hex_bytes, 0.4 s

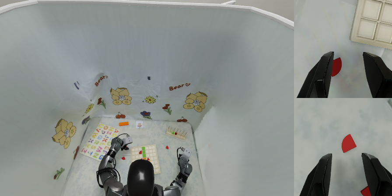R 319 1053 307, 35 81 47, 81 0 -59, 37. L -142 1060 389, 40 91 10, 30 -2 -95, 37. Camera 1096, 2 75 66, 100 -2 0

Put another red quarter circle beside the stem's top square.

86881187D7128129538A374675F7AC7AE769931897
